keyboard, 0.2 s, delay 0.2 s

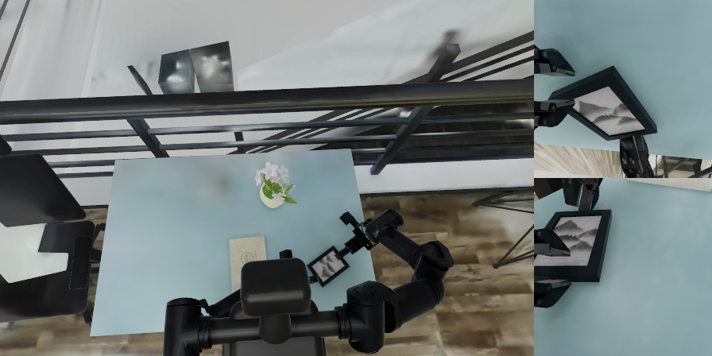R 311 1391 196, -50 79 -35, 65 61 45, 29. L 185 1391 92, 70 70 12, 69 -71 11, 29. Camera 1416, -1 93 38, 100 1 0

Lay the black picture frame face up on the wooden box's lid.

R> a4 r1 s3 L> d5 r2 w2
